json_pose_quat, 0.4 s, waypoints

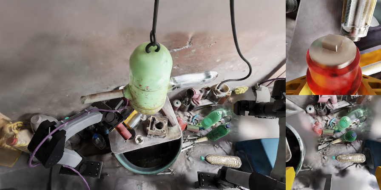R 271 -403 314, 46 1 -89, 2 -100 0, 93. L 234 203 79, 13 -15 -98, 70 -69 20, 46. Camera -100 47 947, 53 3 -85, 9 -100 2
{"right": {"position": [0.271, -0.403, 0.314], "rotation": [0.002, -0.971, -0.008, -0.237], "gripper": 0.093}, "left": {"position": [0.234, 0.203, 0.079], "rotation": [0.094, 0.918, 0.384, 0.030], "gripper": 0.046}}

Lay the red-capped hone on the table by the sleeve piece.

{"left": {"position": [0.209, 0.208, 0.061], "rotation": [0.071, 0.917, 0.389, -0.045], "gripper": 0.000}}
